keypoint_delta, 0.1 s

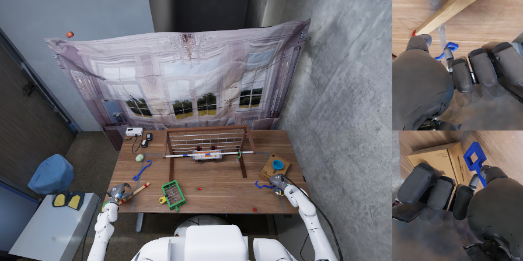R 474 1222 500, 24 97 0, 2 -1 -100, 7, tips -43 -158 226, -45 -173 229, -17 -147 130, 6 -146 128, 25 -145 122. L -485 1267 507, 20 96 17, -63 -1 78, 30, tips -79 146 218, -79 185 219, -37 148 124, -17 150 124, 3 154 118. Camera 1346, -2 77 63, 100 3 0

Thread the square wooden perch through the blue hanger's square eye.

R484491505487502494487503509t500500500 L500500500497500503503500496t500500500i500500500r500500500
